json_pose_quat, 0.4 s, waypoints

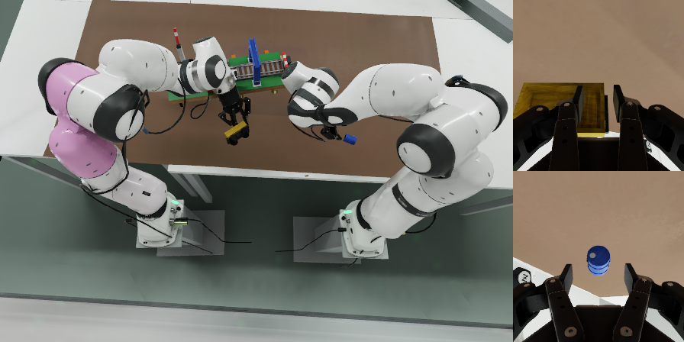R 294 -292 50, -24 -66 -71, 94 -34 0, 61. L 314 90 19, -44 -36 -82, 63 -77 0, 35. Camera -195 18 1042, 30 1 -95, 5 -100 1
{"right": {"position": [0.294, -0.292, 0.050], "rotation": [0.218, 0.757, 0.531, -0.313], "gripper": 0.061}, "left": {"position": [0.314, 0.090, 0.019], "rotation": [0.099, 0.899, 0.321, -0.281], "gripper": 0.035}}

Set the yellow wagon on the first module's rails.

{"right": {"position": [0.294, -0.292, 0.051], "rotation": [0.218, 0.756, 0.531, -0.314], "gripper": 0.062}, "left": {"position": [0.317, 0.087, 0.022], "rotation": [0.100, 0.899, 0.320, -0.281]}}
